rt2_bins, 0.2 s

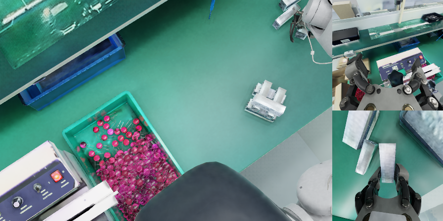R 371 -670 46, 17 -25 -96, -82 -57 0, 36. L 355 449 490, 90 -35 -25, -37 -93 0, 121. Camera 181 6 1281, 17 -12 -98, -58 -82 0

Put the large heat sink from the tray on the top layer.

0 120 143 164 128 127 153 255 128 128 128 128 128 128 0
